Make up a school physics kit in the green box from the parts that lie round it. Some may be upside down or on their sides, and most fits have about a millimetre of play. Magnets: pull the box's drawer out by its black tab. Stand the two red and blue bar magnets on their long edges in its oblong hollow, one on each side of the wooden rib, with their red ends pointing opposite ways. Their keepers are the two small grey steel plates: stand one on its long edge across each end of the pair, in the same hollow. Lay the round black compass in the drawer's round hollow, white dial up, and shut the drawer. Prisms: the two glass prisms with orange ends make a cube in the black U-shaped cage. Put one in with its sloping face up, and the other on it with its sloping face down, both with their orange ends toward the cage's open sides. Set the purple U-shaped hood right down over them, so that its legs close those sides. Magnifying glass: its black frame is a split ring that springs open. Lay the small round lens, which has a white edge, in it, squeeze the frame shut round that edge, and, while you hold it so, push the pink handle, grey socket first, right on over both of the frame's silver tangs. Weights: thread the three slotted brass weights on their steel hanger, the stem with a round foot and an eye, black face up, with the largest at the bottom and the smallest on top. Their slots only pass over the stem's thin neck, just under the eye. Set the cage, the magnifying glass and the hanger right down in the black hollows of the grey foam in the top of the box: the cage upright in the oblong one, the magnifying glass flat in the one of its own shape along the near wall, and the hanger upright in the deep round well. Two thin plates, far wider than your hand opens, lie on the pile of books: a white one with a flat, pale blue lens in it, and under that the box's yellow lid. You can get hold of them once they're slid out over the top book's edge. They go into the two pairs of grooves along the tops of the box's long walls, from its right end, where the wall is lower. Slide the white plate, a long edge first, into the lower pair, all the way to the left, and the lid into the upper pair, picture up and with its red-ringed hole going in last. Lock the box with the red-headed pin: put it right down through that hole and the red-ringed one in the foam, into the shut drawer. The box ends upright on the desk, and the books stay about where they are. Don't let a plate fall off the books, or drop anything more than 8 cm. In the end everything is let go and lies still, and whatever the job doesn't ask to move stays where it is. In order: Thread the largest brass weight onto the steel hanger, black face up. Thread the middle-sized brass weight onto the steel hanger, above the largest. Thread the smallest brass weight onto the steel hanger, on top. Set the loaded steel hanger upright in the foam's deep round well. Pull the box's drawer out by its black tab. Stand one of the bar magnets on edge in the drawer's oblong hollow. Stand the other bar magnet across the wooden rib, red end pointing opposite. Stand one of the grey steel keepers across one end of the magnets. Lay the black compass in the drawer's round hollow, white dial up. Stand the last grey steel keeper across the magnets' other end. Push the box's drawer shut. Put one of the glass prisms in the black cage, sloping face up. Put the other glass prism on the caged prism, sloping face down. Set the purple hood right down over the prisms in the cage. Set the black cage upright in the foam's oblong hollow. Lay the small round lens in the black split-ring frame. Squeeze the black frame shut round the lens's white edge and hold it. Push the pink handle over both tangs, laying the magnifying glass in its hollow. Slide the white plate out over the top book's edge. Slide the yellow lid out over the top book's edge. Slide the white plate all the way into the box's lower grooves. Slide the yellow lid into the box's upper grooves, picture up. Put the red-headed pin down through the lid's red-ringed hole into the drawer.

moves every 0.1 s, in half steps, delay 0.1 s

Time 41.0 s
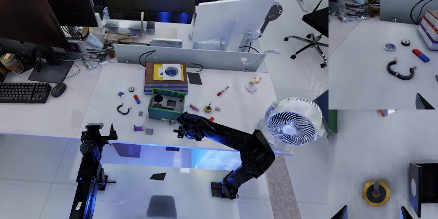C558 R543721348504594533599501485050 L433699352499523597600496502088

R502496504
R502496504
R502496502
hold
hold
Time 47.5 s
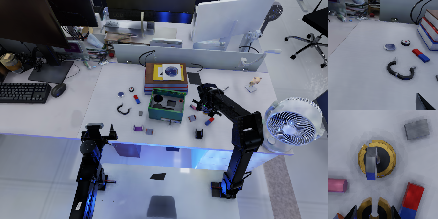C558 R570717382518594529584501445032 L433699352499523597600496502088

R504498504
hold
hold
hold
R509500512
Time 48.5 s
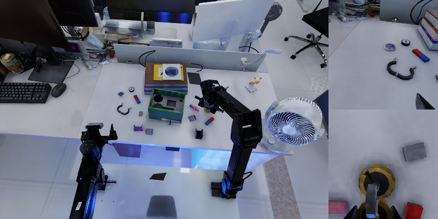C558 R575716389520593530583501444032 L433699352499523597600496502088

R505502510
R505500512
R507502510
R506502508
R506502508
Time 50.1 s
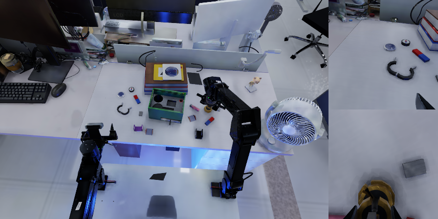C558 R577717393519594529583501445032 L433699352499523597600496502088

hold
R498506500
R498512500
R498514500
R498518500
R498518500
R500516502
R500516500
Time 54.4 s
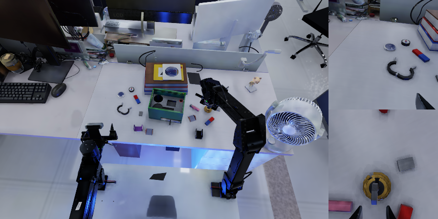C558 R575707389527587540584499446023 L433699352499523597600496502088

R500494506
R500496504
R500496502
hold
hold
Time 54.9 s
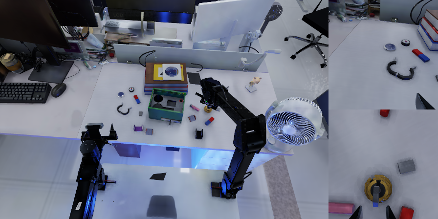C558 R575706390527587542584500446023 L433699352499523597600496502088

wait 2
R504510504
R506518508500504500500
R506522508
R506526504
R506524504498502498500
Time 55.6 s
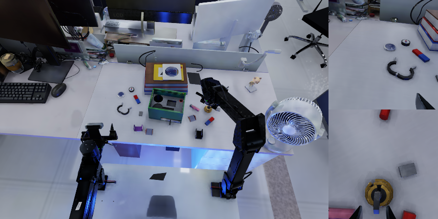C558 R576707392527586543583501444023 L433699352499523597600496502088

R504524504
R504524502
R504524502
R504518502
R502514500
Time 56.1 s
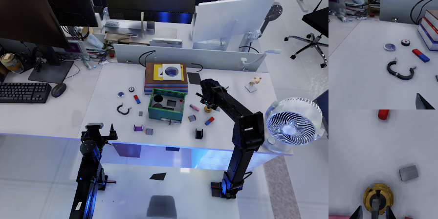C558 R577710393528586543582501443023 L433699352499523597600496502088

R502512498
R502512498
R502512498
R500508498498500500478
R500504498498500500478
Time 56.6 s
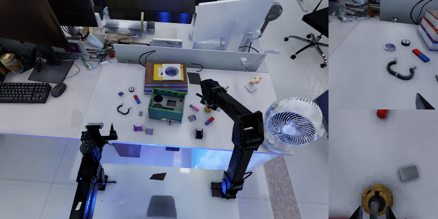C558 R577711393529586542582500443009 L433699352499523597600496502088

R500502498500500500491
R500502498500500500495
R500502498500500500495
R500502498498500500495
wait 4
R496468494498498500495
R489434491500496500495
R471406483504486500495
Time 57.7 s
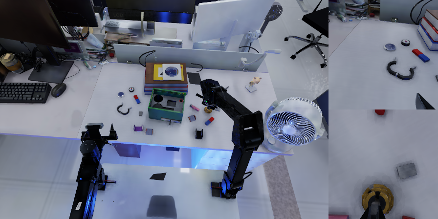C558 R577710391529588539582498443006 L433699352499523597600496502088

R453386480510478501495
R433392479510470501495
R425404480506466502495
R423426488506466500495
R428436496508470502495
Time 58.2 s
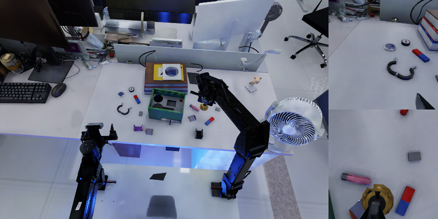C558 R564691385520588543592498461006 L433699352499523597600496502088

R434444501508474502495
R432450508508472502495
R426458510508470502495
R426464510506472502495
R425468516508472502495
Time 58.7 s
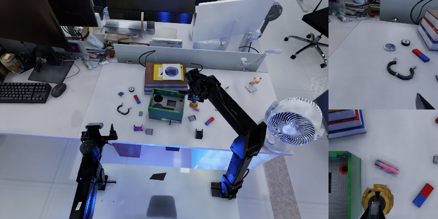C558 R548683384509588547599499483006 L433699352499523597600496502088

R423472520508472502495
R423476522508472504495
R423478524508474504495
R421482526508474504495
R423484526508474504495
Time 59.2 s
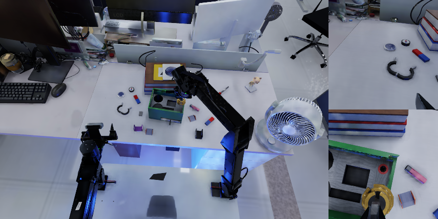C558 R530682388499588548600499504006 L433699352499523597600496502088

R423490528506474504495
R426494534508476504495
R430496534508476506495
R434500533508478506495
R438500533508482506495
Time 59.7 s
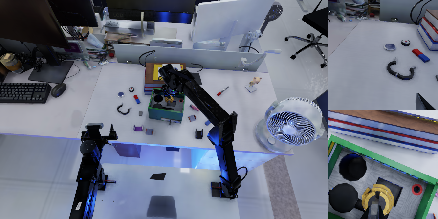C558 R513687395489588546597499524006 L433699352499523597600496502088

R446500531508484506495
R455496524506486506495
R471486518508492506495
R477486515508494506495
R477486515508494506495
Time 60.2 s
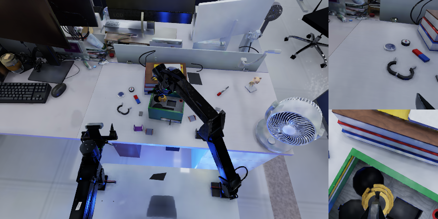C558 R506692398486589544595499531006 L433699352499523597600496502088

R475490515508494506495
R477490511508494506495
R477486511508496508495
R477482515511496509495
R477486515510496507495
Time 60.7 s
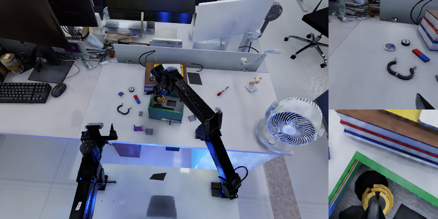C558 R504695400486589544594499534006 L433699352499523597600496502088

R477488515508496508495
R481486511506496508495
R484486509506496506495
R486486507506498506495
R486486507506498506495
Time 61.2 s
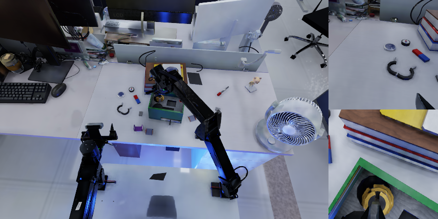C558 R503695401484588545594499535006 L433699352499523597600496502088

R486486507506498506495
R486486507506498506495
R488486505504498506495
R492488504
R496488504
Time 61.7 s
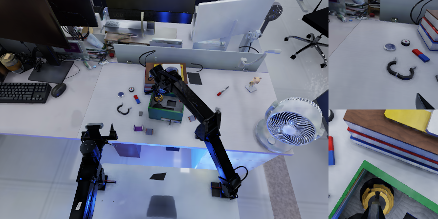C558 R501695401483587546593500536006 L433699352499523597600496502088

R498490504
R498492502
R500494502
hold
hold
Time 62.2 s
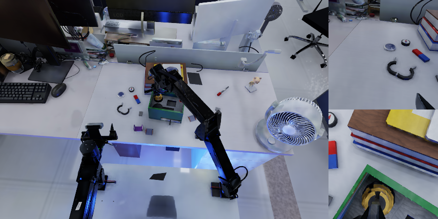C558 R501693402481586547593501536006 L433699352499523597600496502088

R502504498
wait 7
R500502500
R500504502502502502495
hold
R498488504
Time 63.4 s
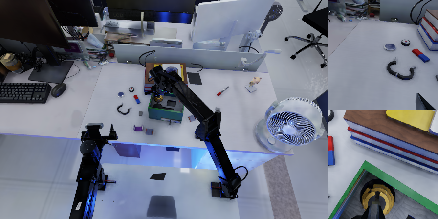C558 R501696401482587546593500536006 L433699352499523597600496502088

R500486502
R500494502
R500504502
R498510502
R498504502
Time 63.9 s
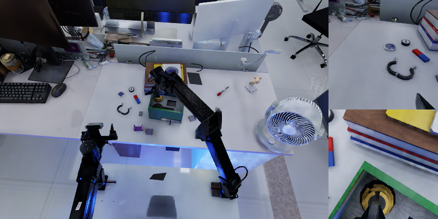C558 R501697401482587547593500536006 L433699352499523597600496502088

R498502502
R500504502
R500502504
R498504504
R498506504
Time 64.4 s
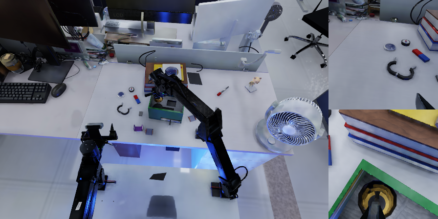C558 R501700401482587547593500536006 L433699352499523597600496502088

R500506502
R500504502
R500502504
R500502504
R500504504
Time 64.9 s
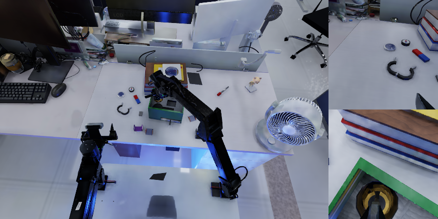C558 R501703401482587546593500536006 L433699352499523597600496502088

R500506504
R500502504
R500502504
R500504504
R500504504
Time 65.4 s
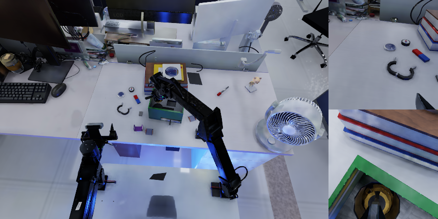C558 R501706401482587546593500536006 L433699352499523597600496502088

R500504504
R500506504
R500504504
R500504504
R502510502
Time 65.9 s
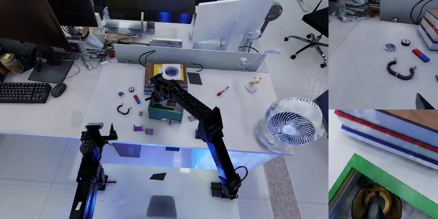C558 R501709402481586547593500536006 L433699352499523597600496502088

R502510502
R502510502
R502510502
R502510502
R502510500
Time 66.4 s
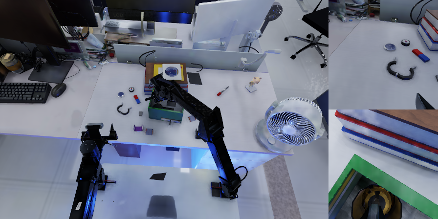C558 R501709402481586548593501536006 L433699352499523597600496502088

R502510500
R502508502
R500500500
hold
hold
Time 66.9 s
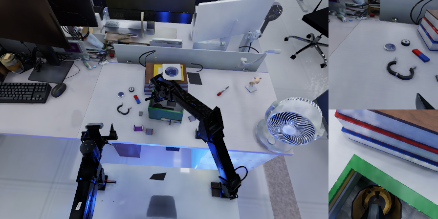C558 R501708402481585548593501536006 L433699352499523597600496502088

hold
R500500500500500500514
R500502500500500500511
R500502500500500500507
R502502496
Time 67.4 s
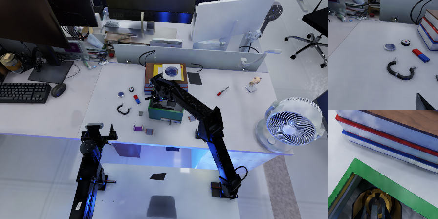C558 R500708402481585549593501535016 L433699352499523597600496502088

R502504496
R504504496
R506470494
R506434492
R518414469506506502500
R533418442508510500500
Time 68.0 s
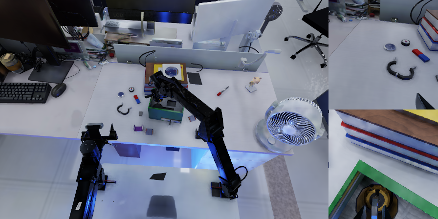C558 R502700400482585549594500534016 L433699352499523597600496502088

R538424428510512501500
R540428426512514503500
R539448432514516503500
R535462440516518503500
R529472446514516501500
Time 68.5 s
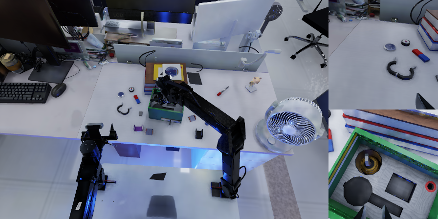C558 R511685384487581558597498525016 L433699352499523597600496502088

R527490447516520503508
R529506442518524503508
R525512449518522503505
R518528459518522505500
R514544467520524505500
